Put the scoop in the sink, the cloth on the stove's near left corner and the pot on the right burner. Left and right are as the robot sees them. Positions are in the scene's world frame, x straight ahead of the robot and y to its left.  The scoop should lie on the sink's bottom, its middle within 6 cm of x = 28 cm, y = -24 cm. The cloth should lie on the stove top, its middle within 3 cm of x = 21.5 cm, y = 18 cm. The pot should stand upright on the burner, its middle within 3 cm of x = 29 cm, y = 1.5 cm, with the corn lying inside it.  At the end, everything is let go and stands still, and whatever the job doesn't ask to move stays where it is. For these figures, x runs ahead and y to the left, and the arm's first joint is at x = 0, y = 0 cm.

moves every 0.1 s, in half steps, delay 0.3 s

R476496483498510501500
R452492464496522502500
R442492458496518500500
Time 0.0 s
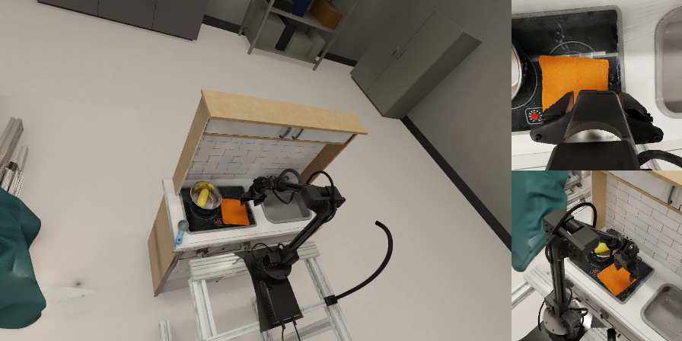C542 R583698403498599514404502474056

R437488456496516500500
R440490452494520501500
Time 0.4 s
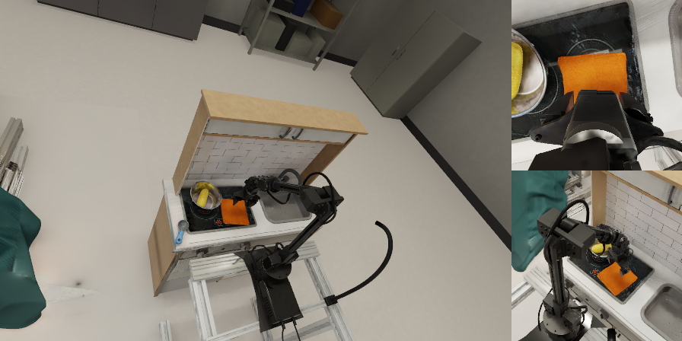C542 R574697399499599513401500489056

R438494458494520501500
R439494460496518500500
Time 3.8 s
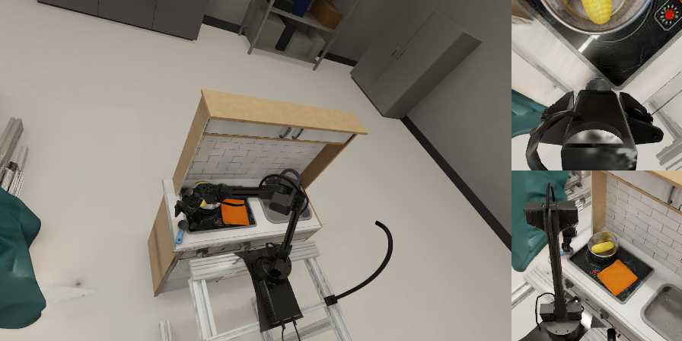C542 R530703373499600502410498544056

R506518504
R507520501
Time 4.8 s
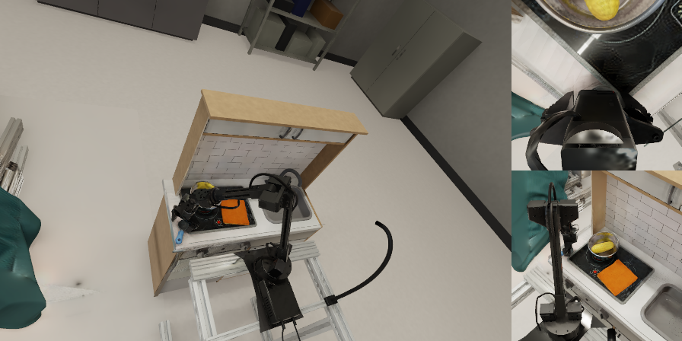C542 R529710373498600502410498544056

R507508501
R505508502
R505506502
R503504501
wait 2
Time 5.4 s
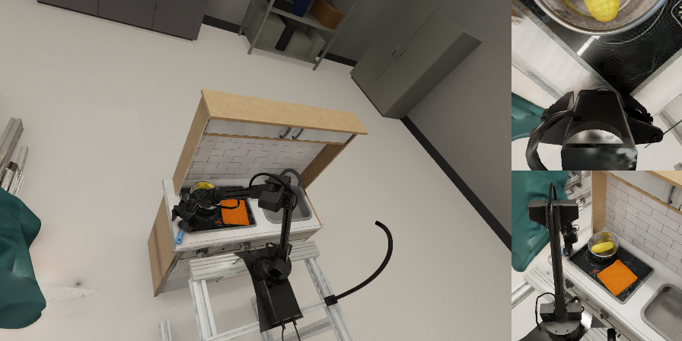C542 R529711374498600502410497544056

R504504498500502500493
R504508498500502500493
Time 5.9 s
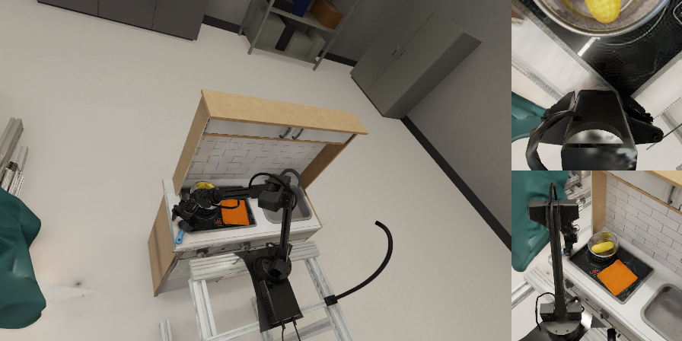C542 R529711374497600502411496545051

R501496497500498500486
R502494499500498500486
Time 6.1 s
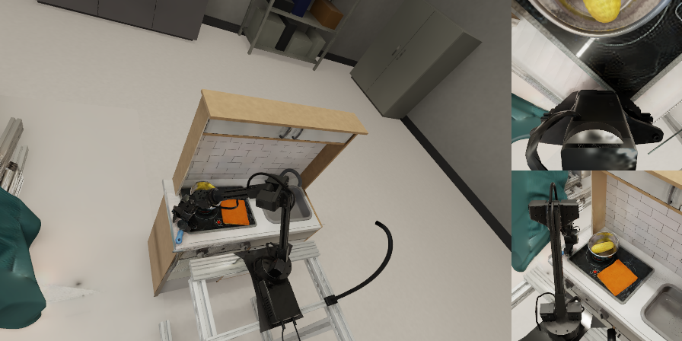C542 R529713374498600502411497545042

R504496498499500498486
R501496497500500500493
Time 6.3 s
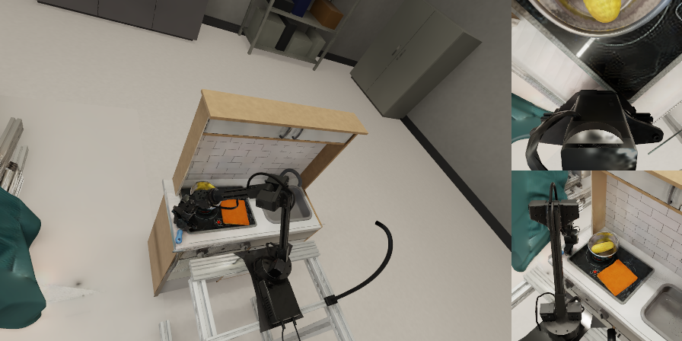C542 R529713374498600502411497545036

R502496499500500500493
R500496500500500500493
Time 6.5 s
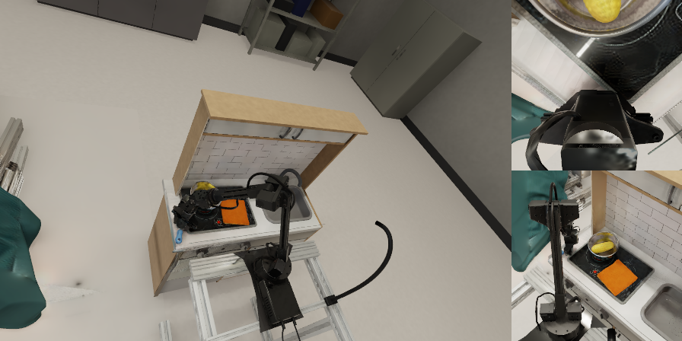C542 R529713374498600502411497545036

R502498499
hold
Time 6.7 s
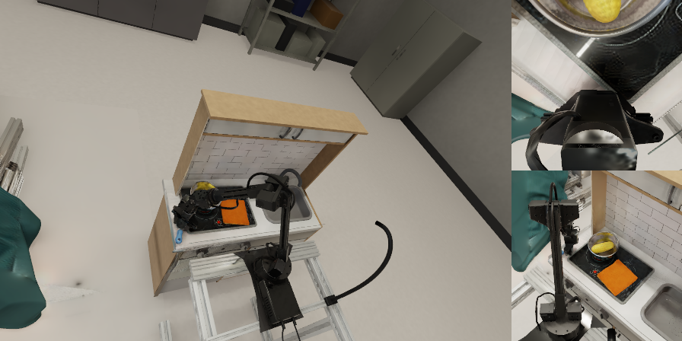C542 R529713374498600502411497545036

R507472501500494500490
R512442505500490500490
R532420519500488500490
R550410533502488504490
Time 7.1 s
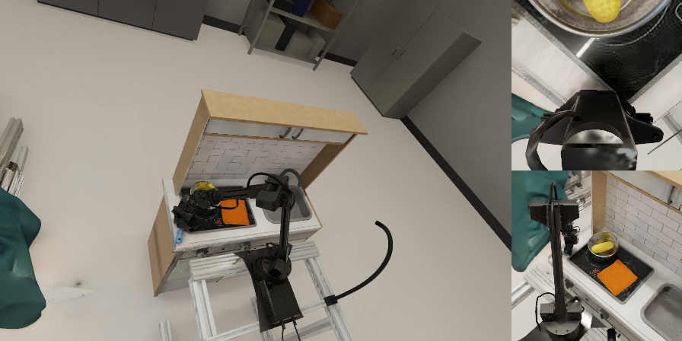C542 R530712374498600502410498544036

R566444536502492504490
R568476539502496504490
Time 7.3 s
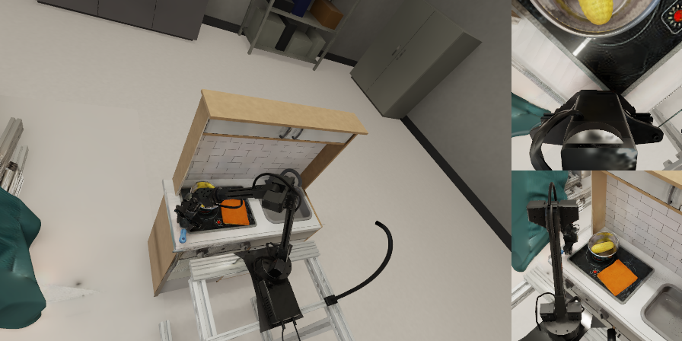C542 R531706373500600501408499539036

R568492537500496500490
R543492527
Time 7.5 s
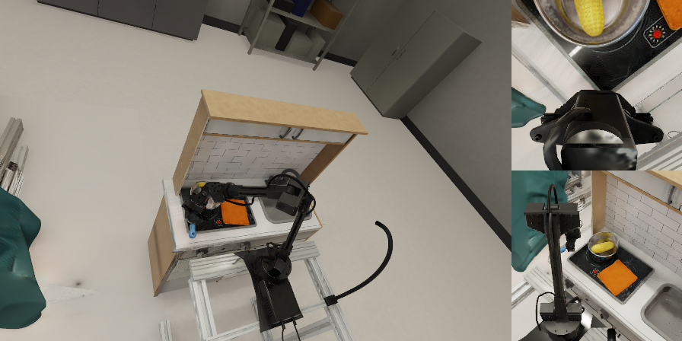C542 R537698375499600501406499533036

R542494530502500504490
R555496532502492504490
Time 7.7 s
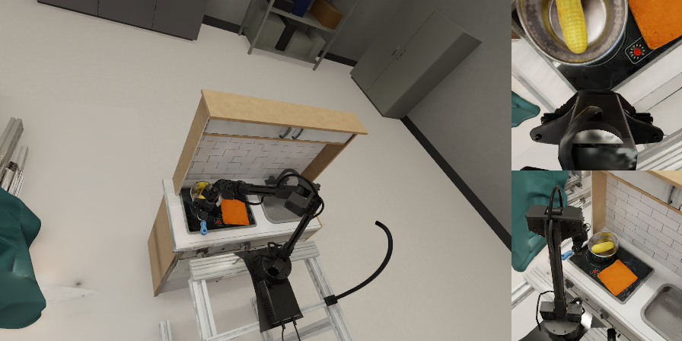C542 R545697378501600501404500529036

R566496540504496503490
R543496532
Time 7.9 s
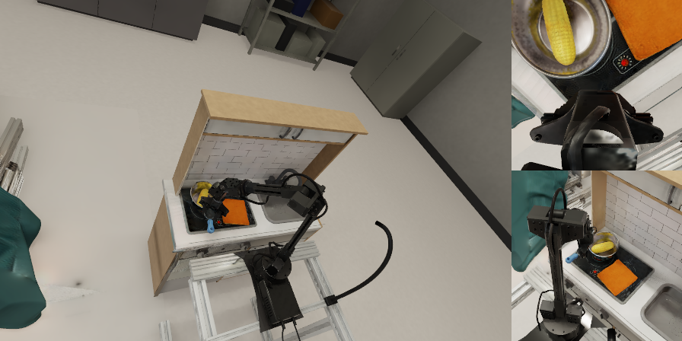C542 R549697380501600500404501528036

R542498533504500503490
R553500538504492503490
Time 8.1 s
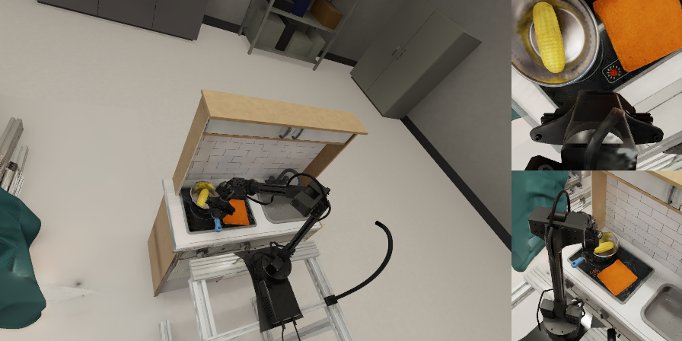C542 R555697383501600500403501524036

R566500545503496501490
R544498533
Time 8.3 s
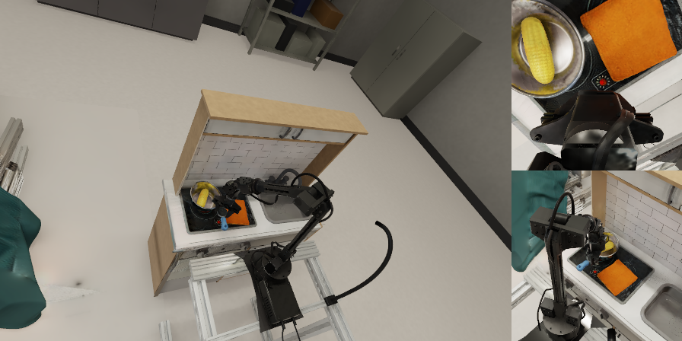C542 R559697386501600500403501523036

R544502533503500501490
R554504540504492503490
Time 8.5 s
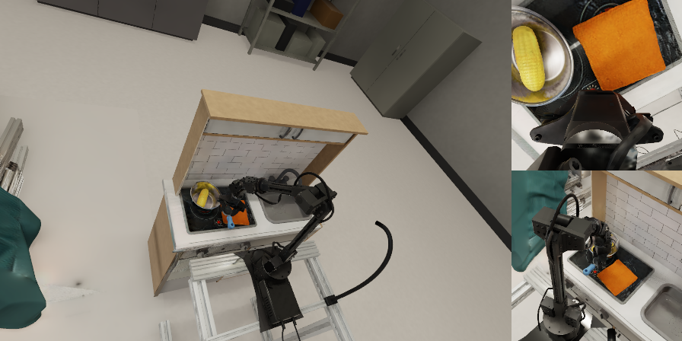C542 R565698389501600500402501518036

R567506547503496501490
R546504533
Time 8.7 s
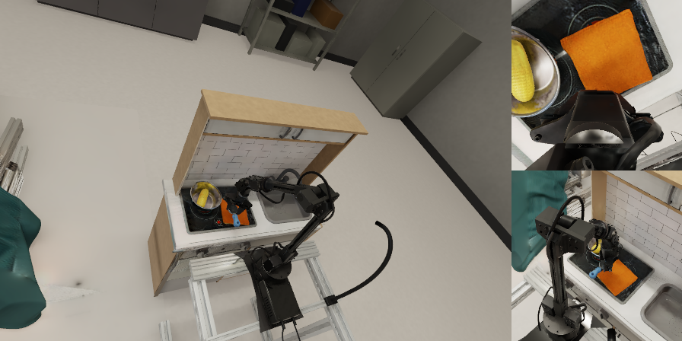C542 R569698392501600500401501517036

R542504534503500501490
R554506544503494501490
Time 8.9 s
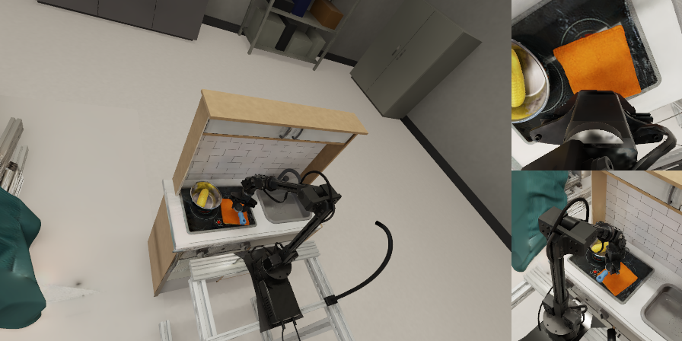C542 R575698395500600501401500512036

R566510549503496501490
R542504539
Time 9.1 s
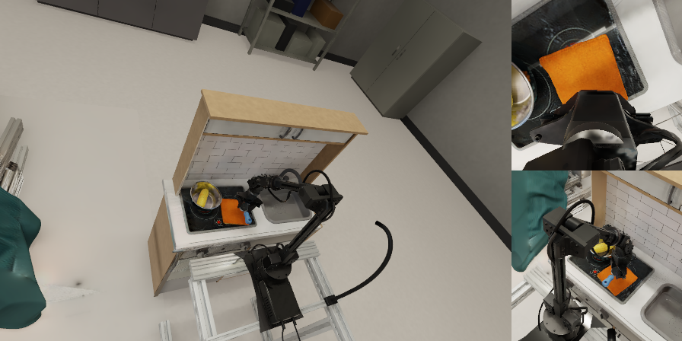C542 R580699397500600500401500511036

R544502538503500501490
R555504546503494501490
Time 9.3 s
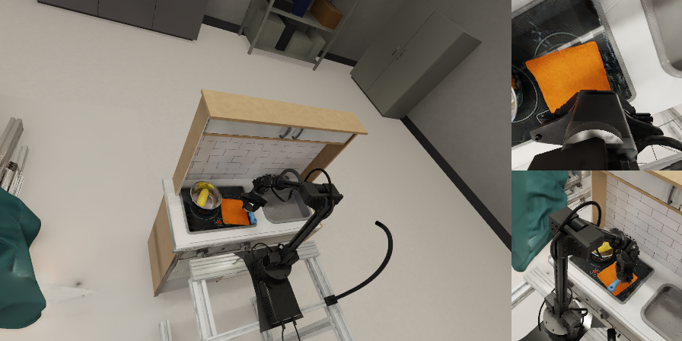C542 R586700400501600499400501507036

R567508551502496499490
R548504536
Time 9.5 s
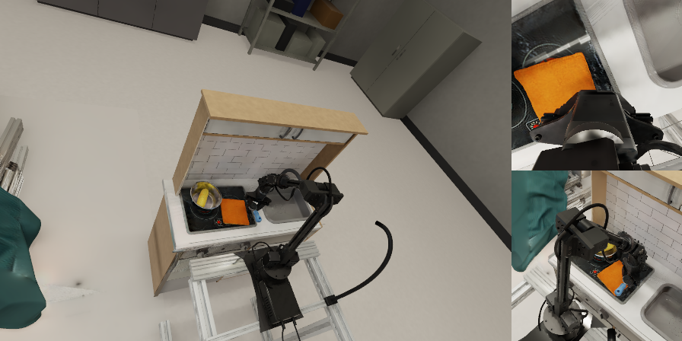C542 R590700403500600499400500505036

R547504534502500499490
R557504540502494499490
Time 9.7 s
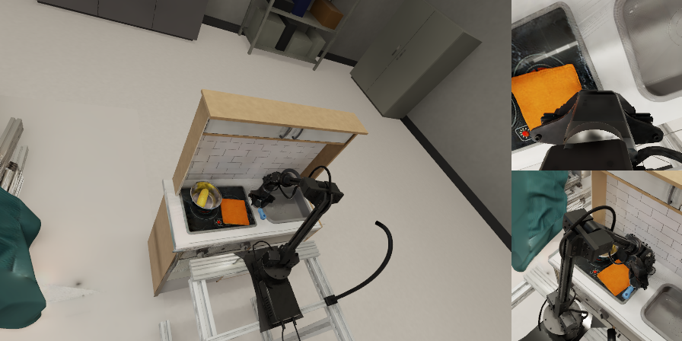C542 R595701407500600500400500501036

R569506546502494499490
R550504533
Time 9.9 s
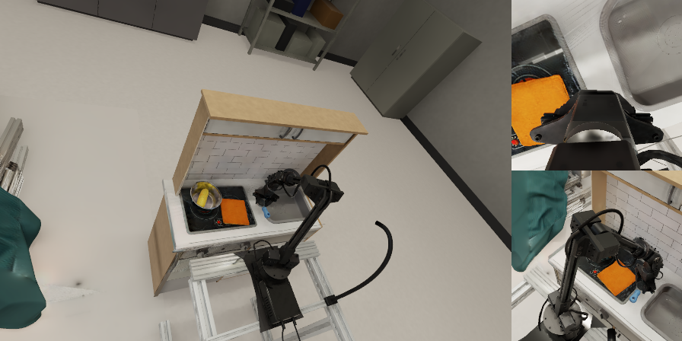C542 R599702410500600501400500500036

R548508532500498500490
R557512540500492500490
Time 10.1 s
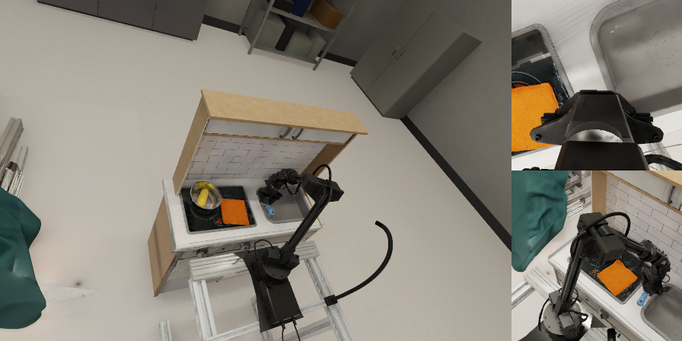C542 R604702414500600501400500497036

R570514545502494499490
R550510528
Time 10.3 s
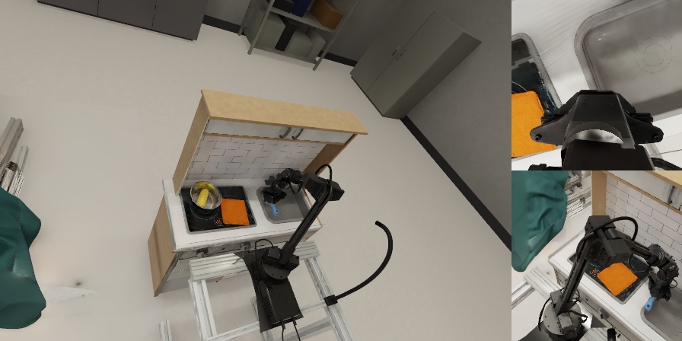C542 R608703417500600501400500495036

R538528521499498498490
R536548522499492498490
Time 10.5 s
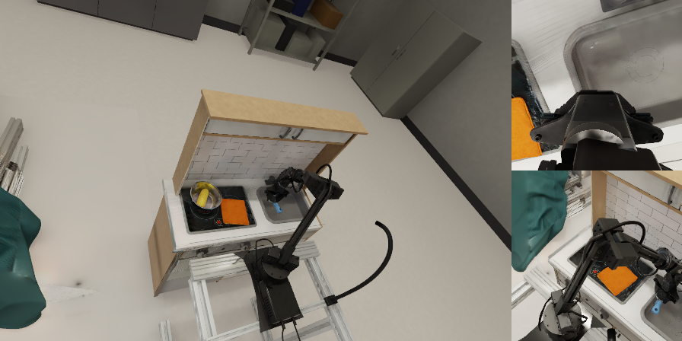C542 R614705421500600501400500490036

R540556525500494500490
R534538518
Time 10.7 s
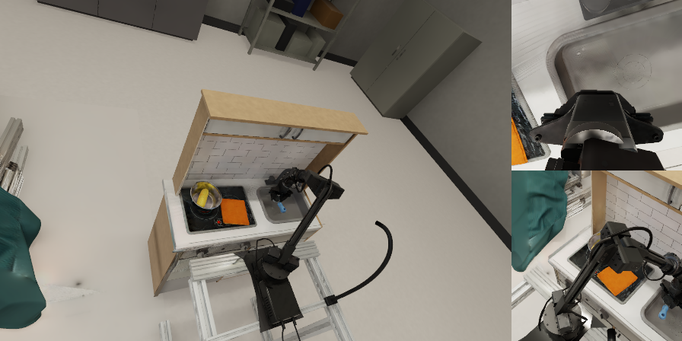C542 R618706423500600501401500490036

R526530516504498498490
R519532515505496497490
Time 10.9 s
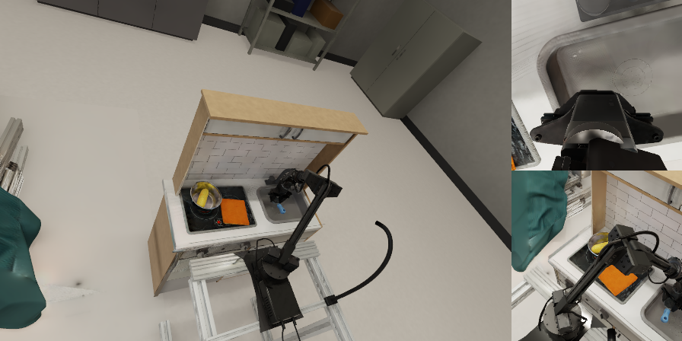C542 R620712425500600498401499486036

R517534511504496498490
R518528509
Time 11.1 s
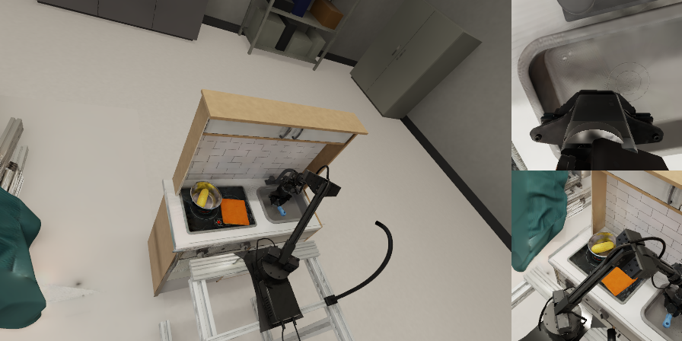C542 R622716426500600498401499485036

R517520511504498498490
R517516511
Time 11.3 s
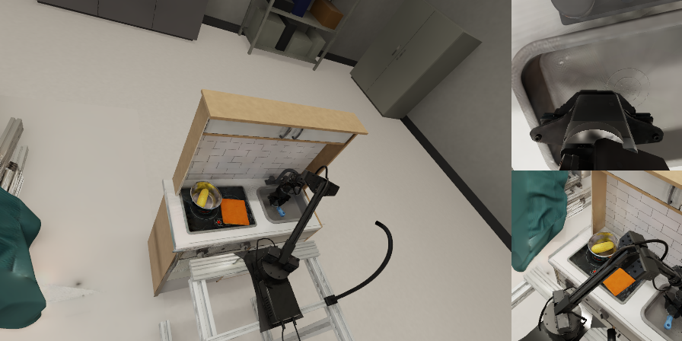C542 R622719426500600499402500483036

R514512511
R514512511
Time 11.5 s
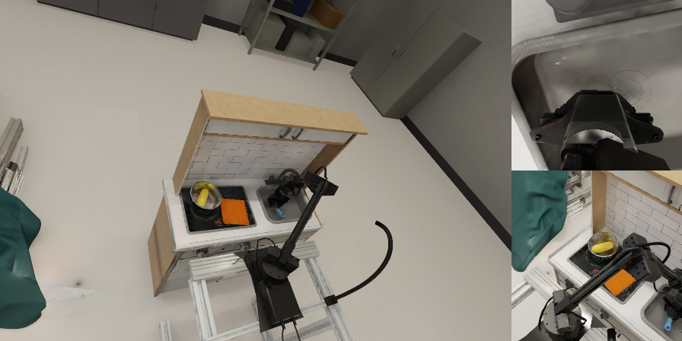C542 R623722426500600498402499481036

R514514511504498498490
R514514511
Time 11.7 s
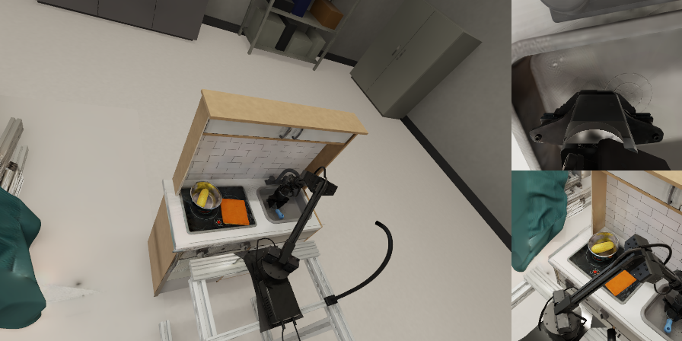C542 R623724427500600498402499481036

R514508509
R514502509
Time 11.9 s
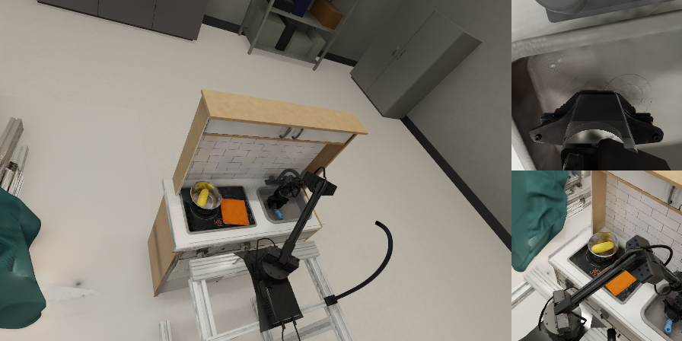C542 R624725427500600498402499480036

R514500509
R514500509
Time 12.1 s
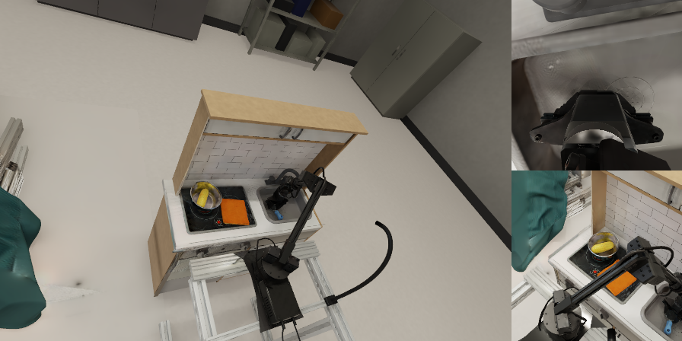C542 R624726427500600498402499479036

R514500509
R513500507
R509500504
R505500502
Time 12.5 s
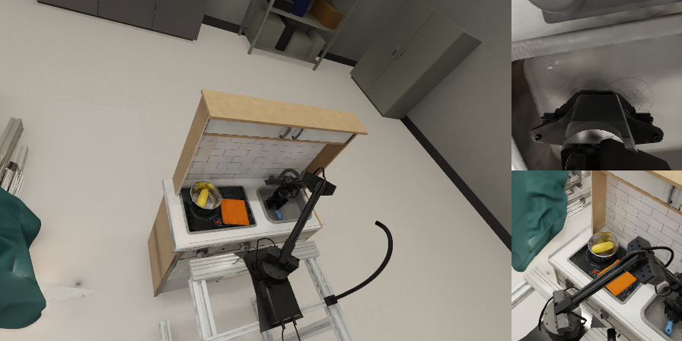C542 R624726427500600499402500479036

hold
hold
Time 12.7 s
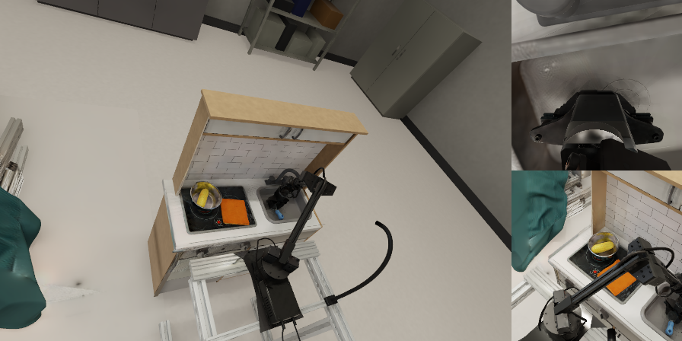C542 R625726428500600500402500480036

hold
R501500502500500500515
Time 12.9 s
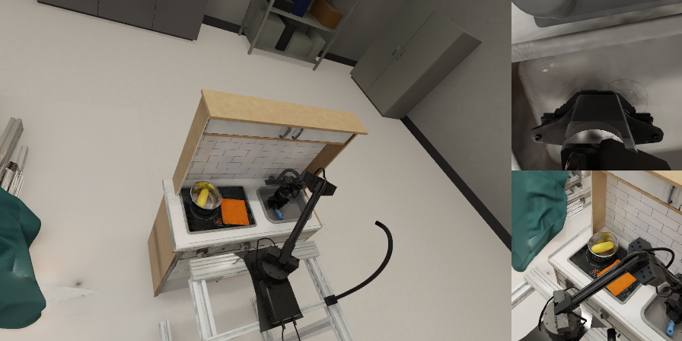C542 R625726428500600500402500480036

R501500502500500500515
R500500500500500500510
hold
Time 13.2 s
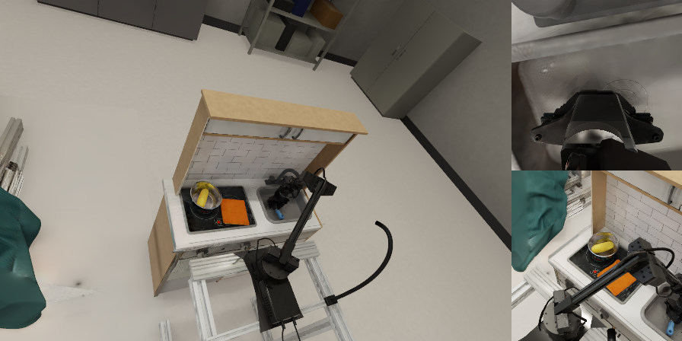C542 R625726428500600500402500480037

hold
hold
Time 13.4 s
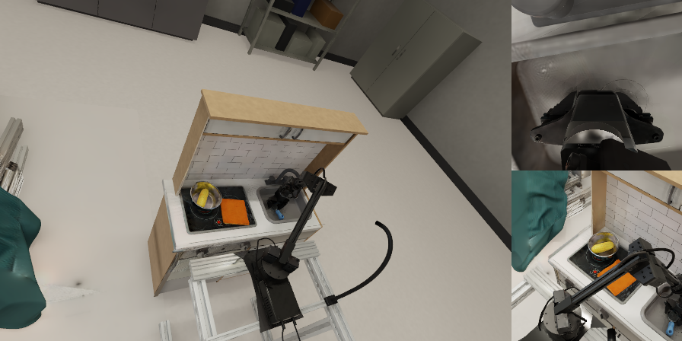C542 R626726428500600500402500480048

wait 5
R494456496
R486410491500496500500
R470392482
R457396473500496500500
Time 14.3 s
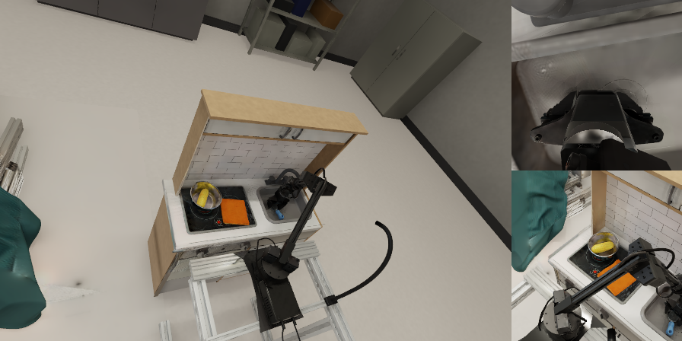C542 R626726428500600500402500480049

R443442460496494502500
R431476457498494501500
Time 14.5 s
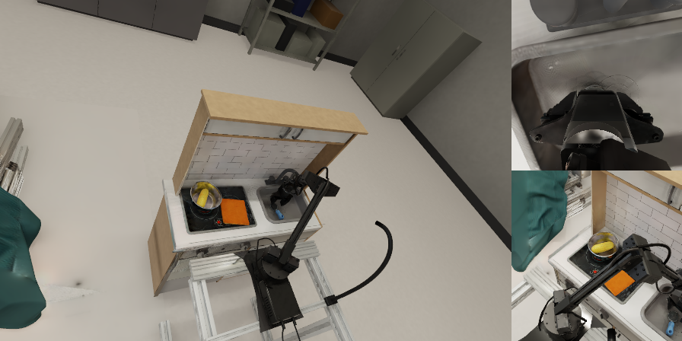C542 R626716429501600502402501480049

R429492453496494500500
R456496471
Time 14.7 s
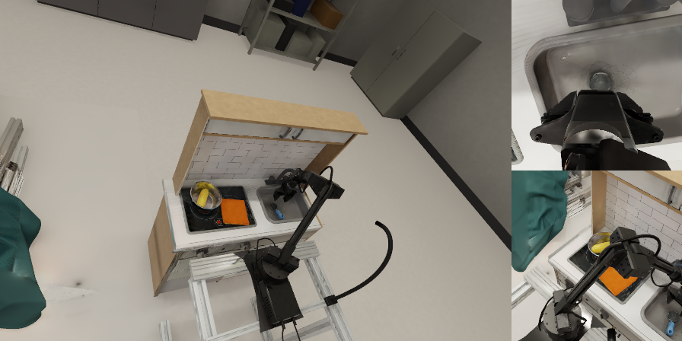C542 R622707426501600503402501479049

R457496473
R445498463500498500500
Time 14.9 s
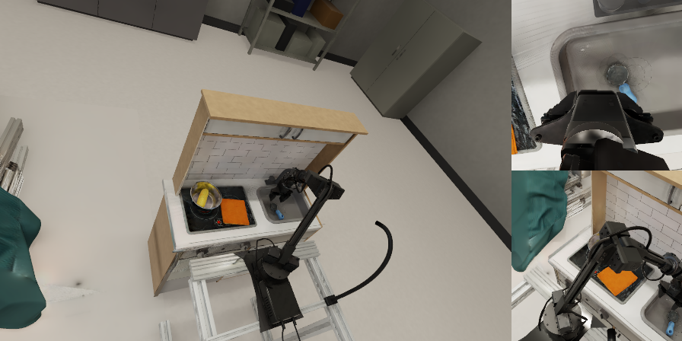C542 R616705421500600501402500478049

R431498454
R453498470
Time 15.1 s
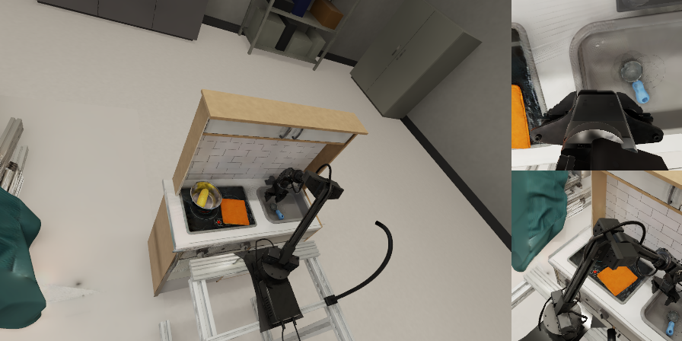C542 R611705419500600501403500477049

R457500468500494500500
R445500463
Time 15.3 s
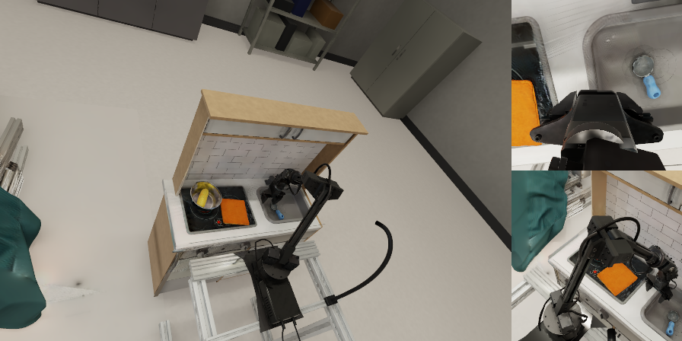C542 R606705416500600501403500477049

R432500452497494499500
R455498469498494501500
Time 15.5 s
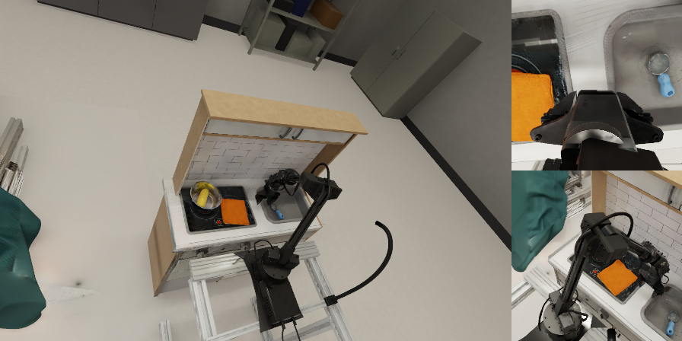C542 R601705413500600501403500475049

R458498470
R447498462500496500500
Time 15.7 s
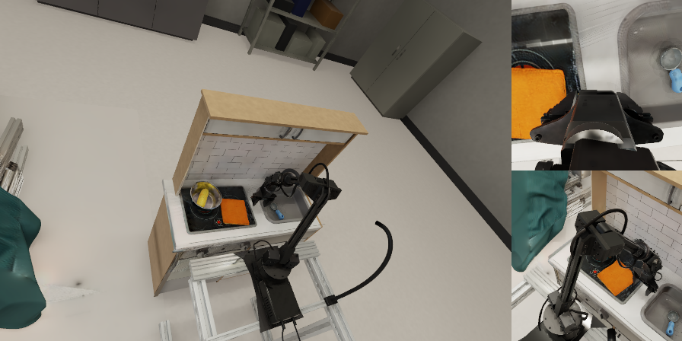C542 R596705410500600501403500476049

R433498453499492498500
R457500468500494500500
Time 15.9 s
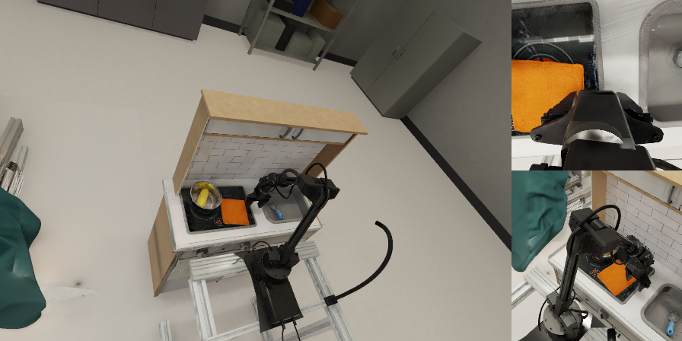C542 R591705407500600501403500474049

R458500467
R448500459497498499500
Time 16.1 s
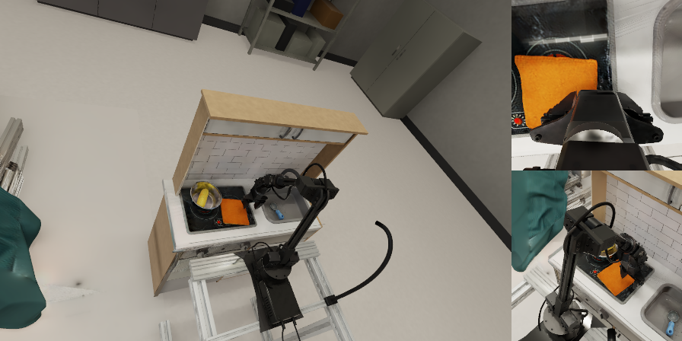C542 R586705404500600501403500474049

R442500458497492499500
R458500467500492500500
